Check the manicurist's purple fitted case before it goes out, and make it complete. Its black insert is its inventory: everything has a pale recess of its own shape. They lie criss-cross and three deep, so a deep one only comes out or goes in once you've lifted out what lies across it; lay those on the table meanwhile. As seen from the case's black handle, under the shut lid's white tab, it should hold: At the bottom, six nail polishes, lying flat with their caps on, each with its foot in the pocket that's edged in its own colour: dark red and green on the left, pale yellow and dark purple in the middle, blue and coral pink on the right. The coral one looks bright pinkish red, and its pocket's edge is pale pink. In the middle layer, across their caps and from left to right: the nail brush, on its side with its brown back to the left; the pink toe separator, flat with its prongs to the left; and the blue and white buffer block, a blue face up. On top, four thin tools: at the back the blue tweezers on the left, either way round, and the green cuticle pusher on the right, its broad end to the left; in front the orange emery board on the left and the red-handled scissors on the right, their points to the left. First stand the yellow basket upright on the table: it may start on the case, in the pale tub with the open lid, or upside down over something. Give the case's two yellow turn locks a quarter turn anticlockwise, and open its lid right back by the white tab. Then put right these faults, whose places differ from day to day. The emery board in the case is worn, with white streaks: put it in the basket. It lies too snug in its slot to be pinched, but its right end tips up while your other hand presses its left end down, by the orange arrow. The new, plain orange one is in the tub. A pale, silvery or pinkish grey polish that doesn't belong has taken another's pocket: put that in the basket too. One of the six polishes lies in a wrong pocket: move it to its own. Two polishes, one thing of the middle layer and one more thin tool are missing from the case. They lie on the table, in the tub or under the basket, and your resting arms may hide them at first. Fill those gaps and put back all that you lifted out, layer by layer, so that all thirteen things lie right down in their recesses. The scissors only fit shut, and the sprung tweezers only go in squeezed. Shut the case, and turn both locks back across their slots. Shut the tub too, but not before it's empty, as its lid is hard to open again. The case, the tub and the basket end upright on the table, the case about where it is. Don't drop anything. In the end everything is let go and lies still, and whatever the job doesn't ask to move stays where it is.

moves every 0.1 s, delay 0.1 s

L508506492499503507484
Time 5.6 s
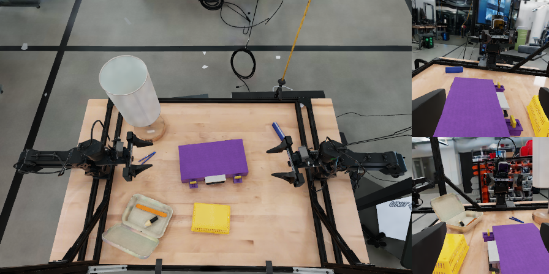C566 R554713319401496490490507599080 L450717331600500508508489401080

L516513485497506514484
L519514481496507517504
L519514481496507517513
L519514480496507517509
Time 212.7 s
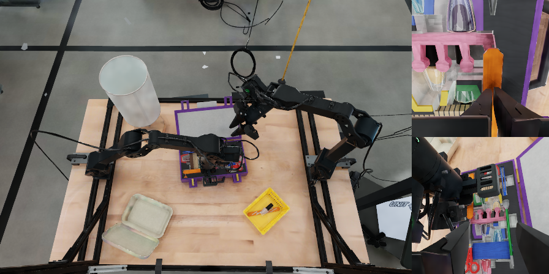C566 R522716354433567469491533594038 L498756328493600499512500401000

R486485524 L486480480500513498519
R486489523 L486481479500514498515
R485494525 L487488479500513498500
R482498528 L485495477500513499500
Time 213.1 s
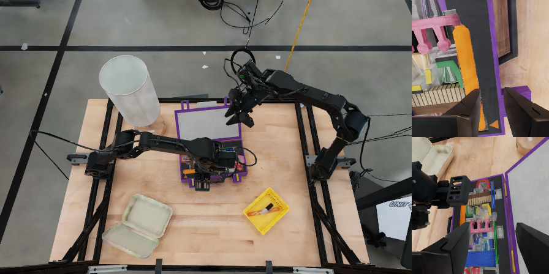C566 R516712363433567469491534594038 L493750321494600499496499400019

R481499532 L483497474499514499500
R488499519 L489497484499508499500
R488500519 L489498484500508499500
R484501525 L485498478500511498500
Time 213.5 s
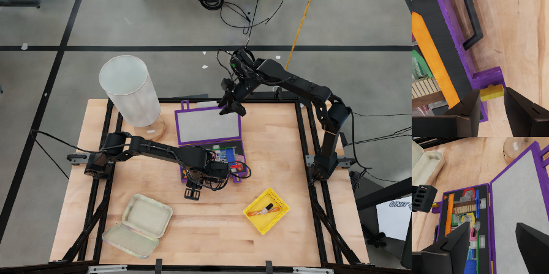C566 R510712373433567469491534594038 L488749313495600499482498402019

R481501531 L482498473500514498500
R483508528 L481498471500515498500
R485516525501500500500 L481498471500515498500
R487519521 L482499473500514498500
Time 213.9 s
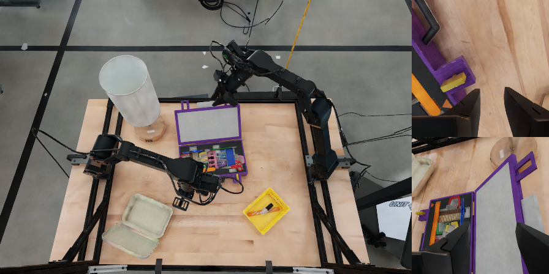C566 R504715385433567469491534594038 L480749301497600500461499408019

R490518514 L486499480500511499500
R494518510 L489498484500508499500
R496516506 L492498487500506499500
R497513505 L494499490500505499500
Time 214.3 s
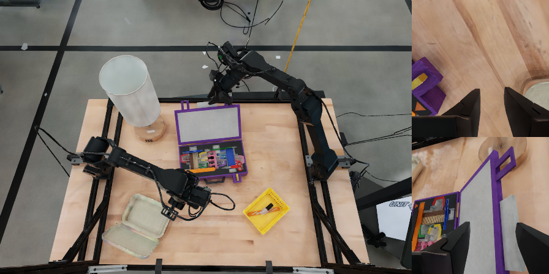C566 R501722389433568470491533594038 L476748294498600500450499413019

R497510504 L495499492500505499500
R498509503 L495498494500504499500
R498507502 L496498495
R499505502 L497499495500502500500
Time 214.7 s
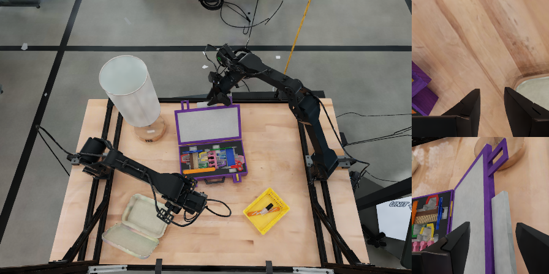C566 R500726390433568470491533594038 L474748292499600500446499416019

R498506501 L498499496
R499505502 L498499496500502499500
R499506502 L498499496500503499500
R499505501 L498498497
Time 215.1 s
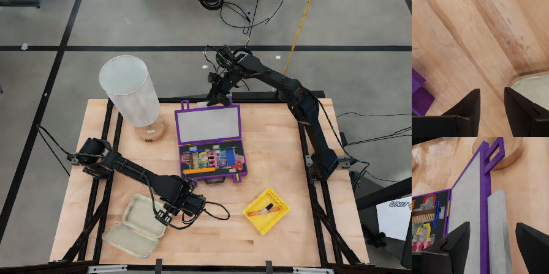C566 R500728391433568469491533594038 L473748290500600500444500417019

R499503501 L499498498501525499500
L500499499502548499500
L500499500502560499500
L500499500502559499500
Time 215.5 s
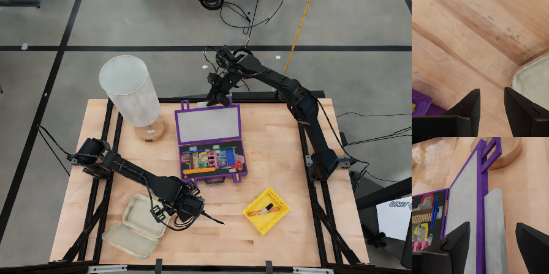C566 R500728392433568470491533594038 L473748289500600500409500458019

L500499499501535499500
L499498499501512500500
hold
hold
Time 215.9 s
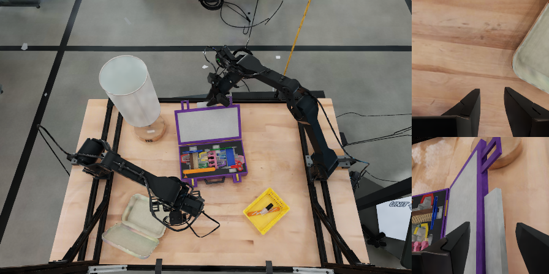C566 R500728392433568469491533594038 L473748289499600500401499486019

hold
hold
hold
R490510494
R480521490500499499500
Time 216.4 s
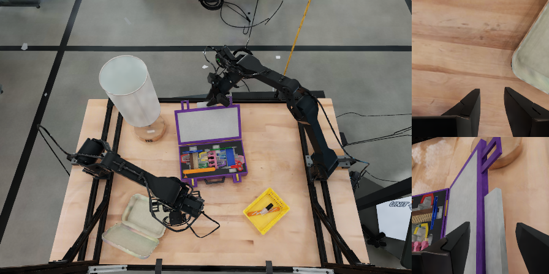C566 R499729391433567470490533594038 L473748289499600500401499486019

R485515492
R497493488505500500500
R503475482510501502500
R503469468515500503492
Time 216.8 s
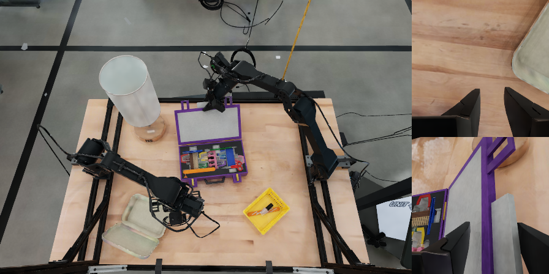C566 R495730386434570474490527596038 L473748289499600500401499486019

R504469462517500503492
R505476461516500502489
R505483464513500502493
R504488470511500502500
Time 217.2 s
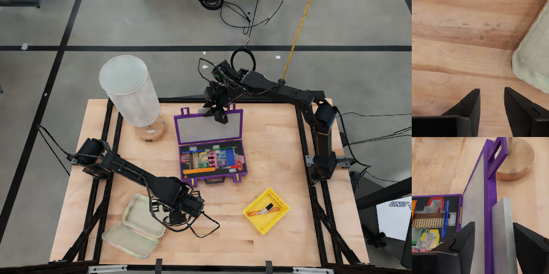C566 R497719371431572489489505599026 L473748289499600500401499486019

R504492469511501501494
R504493466512501501494
R504494468511500502500
R505499468511500502495
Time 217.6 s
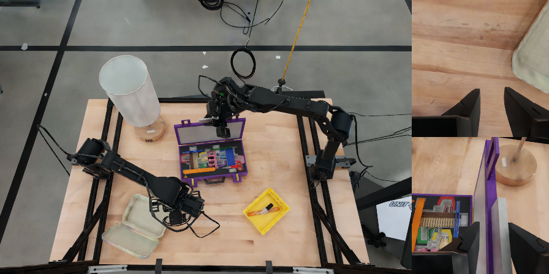C566 R498716358430572501489488599020 L473748289499600500401499486019

R504502466512500502500
R504503468511501501500
R504507469511501501500
R504510467511500502500
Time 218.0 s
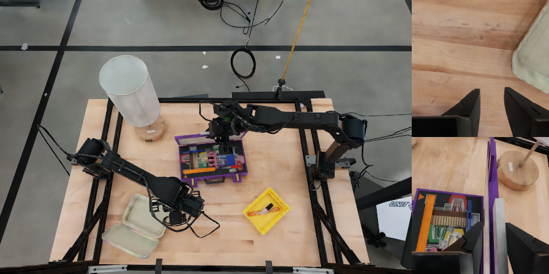C566 R500717345429569512489473596017 L473748289499600500401499486019

R503511469511500502500
R503513470509500501506
R503517471507501501506
R503517472505500501500
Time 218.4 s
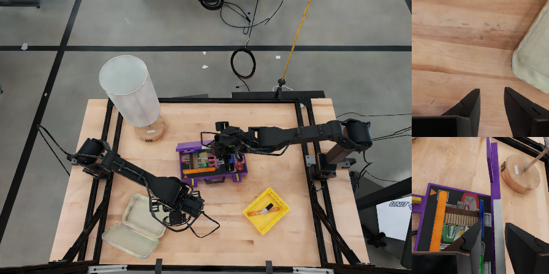C566 R501723333428566521489459591022 L473748289499600500401499486019

R503521474505500501505
R503524474506500501505
R502524476506500500500
R502526479505501500505
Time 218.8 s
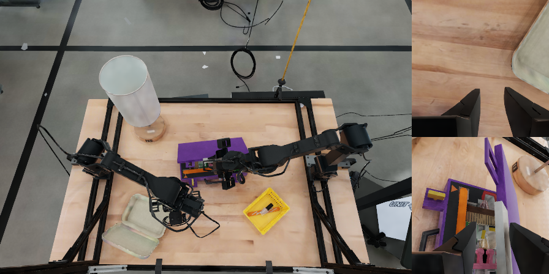C566 R502731322427563526490452587027 L473748289499600500401499486019

R502529480504501501505
R502528481503500501500
R501528485503500500500
R501527489
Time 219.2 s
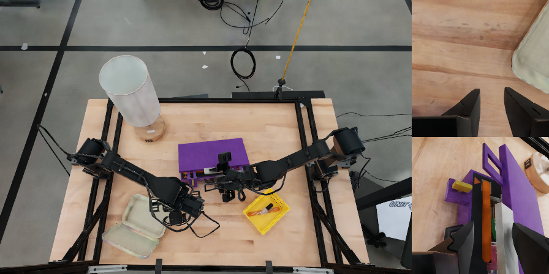C566 R502744315427561530490447584031 L473748289499600500401499486019

R500524492502500500500
R500519493
R501513495
R501510497501500501500
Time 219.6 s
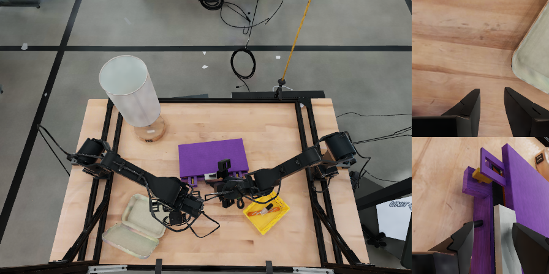C566 R503750313427561531490446583031 L473748289499600500401499486019

R500510498
R500510499
R500507499501501500500
R500506499
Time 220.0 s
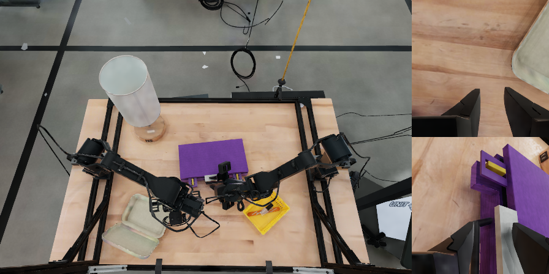C566 R503754312426560531490445583031 L473748289499600500401499486019

R500505500
R499504499
R500505499
R501506500
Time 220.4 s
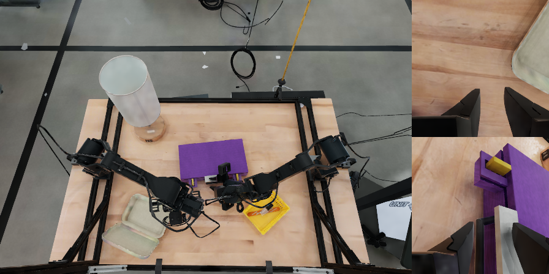C566 R503756312427560532491444582031 L473748289499600500401499486019

R501503500
hold
hold
hold
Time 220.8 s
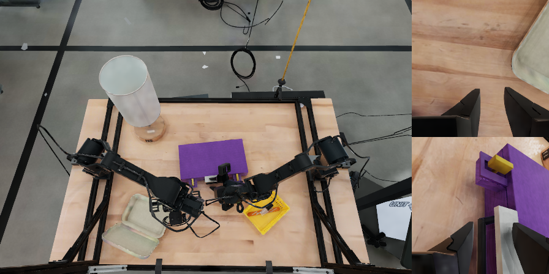C566 R503756312426560532491444582031 L473748289499600500401499486019

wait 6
R509493496
R518488492
R522481503501500500487 L507501512
R522478516501500501487 L513502524
R519480520500500501492 L515502527
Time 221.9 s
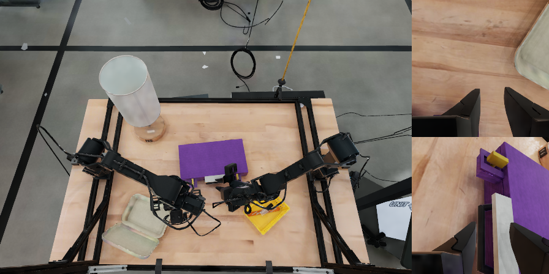C566 R511750313427560533491444582020 L475748293499600500401499486019

R520488521 L515502526500501499500
R522495524 L515502526
R521498523 L514501525
R512497513 L509501514
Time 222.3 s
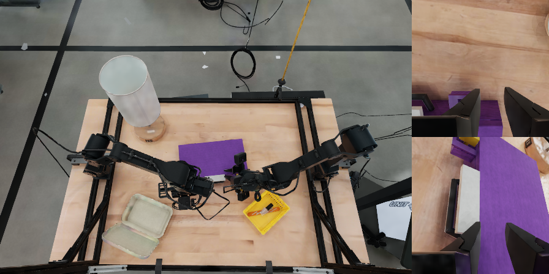C566 R519747322427560532491444582019 L481749304500600500401500487019

R510498511 L507501511
R510498511 L507501512
R511499512 L507501513
R508498509 L506501510
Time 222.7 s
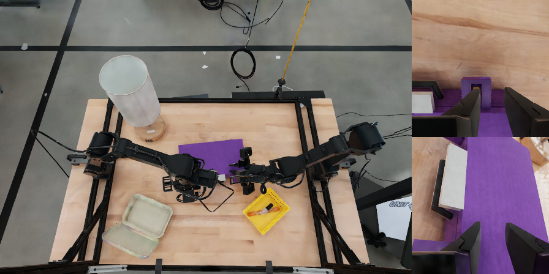C566 R524747326427560532491444582019 L484749308500600499401500487019

R506498508 L504501507
R505498506 L504500506
R504498504 L503500505
R503498504 L503500504
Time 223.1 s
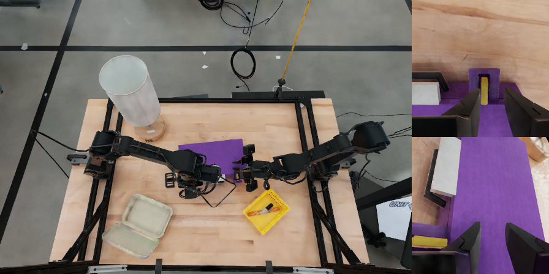C566 R527747328427560532491444583019 L485749311500600499401500487019

R503498504 L502501504
R503498503501500500500 L502501504
R502498503 L502501504
R502498503 L502500503
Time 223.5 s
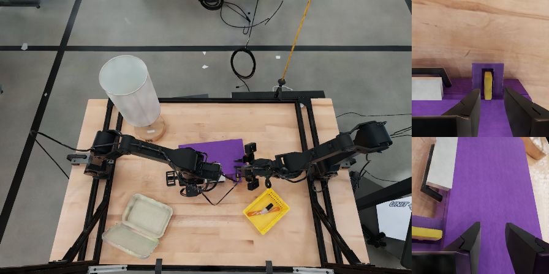C566 R528747330427560532490444582019 L486750312500600499401500487019

R500498501
hold
R499498500
R499497500
R499498500
R499498500
R499498500
R499498500
R499498500
R499498500
R499498500
R499498500
R499498500
R499498500
R499498500
R499498500
R499498500
R499498500
R499498501
R499498500
R499498500
hold
R499498500
R499498500
R499498500
R499498500 L500504499501500499500
R499498500 L501507499
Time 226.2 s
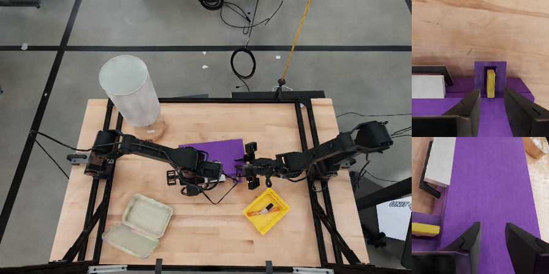C566 R528747330427560533491444582019 L486750312500600499401500487019

R499498500 L500507499
R499498500 L500505500
R499498500 L500505501
R499498500 L500506500
